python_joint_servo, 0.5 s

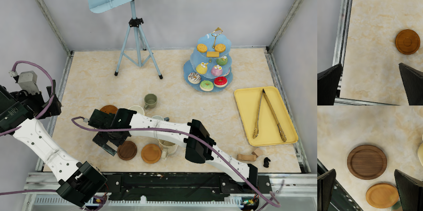R joints 75 141 139 -65 7 13, 155 216 88, 19 35 -92, 86 -51 -1, 89. L joints 49 62 77 -64 33 28, 223 449 274, 77 8 -63, 13 -99 4, 89. Camera -160 12 950, 49 4 -87, 1 -100 -4
right.servo_j([1.304, 2.461, 2.427, -1.140, 0.118, 0.227])
right.gripper.move(0.089)
left.servo_j([0.864, 1.079, 1.341, -1.109, 0.585, 0.495])
left.gripper.move(0.089)

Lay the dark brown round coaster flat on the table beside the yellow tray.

right.servo_j([1.305, 2.442, 2.325, -1.034, 0.129, 0.210])
right.gripper.move(0.090)
left.servo_j([0.861, 1.071, 1.380, -1.104, 0.613, 0.505])
left.gripper.move(0.090)
